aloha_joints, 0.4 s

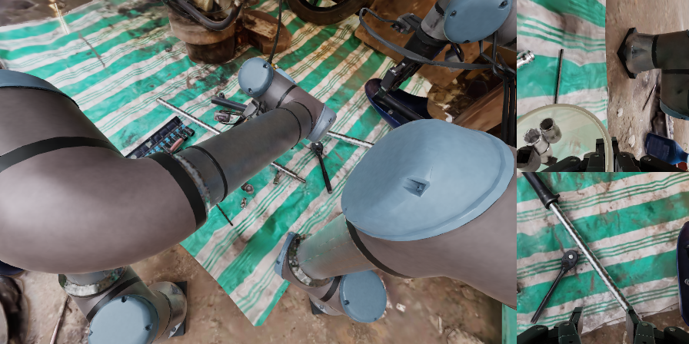R joints 55 -84 85 -91 -90 -241, 519 -459 325, 0 0 -100, 44 -90 0, 48. L joints 41 -66 87 -60 -85 -90, 378 65 179, -44 65 -62, -42 47 78, 9. Camera 82 11 766, 41 -11 -91, -11 -99 7
[0.716, -1.145, 1.520, -1.049, -1.486, -1.566, 0.10, 0.958, -1.460, 1.478, -1.595, -1.564, -4.199, 0.54]

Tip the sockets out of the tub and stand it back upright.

[0.787, -1.210, 1.544, -1.110, -1.523, -1.418, 0.00, 0.958, -1.460, 1.478, -1.595, -1.564, -4.199, 0.55]
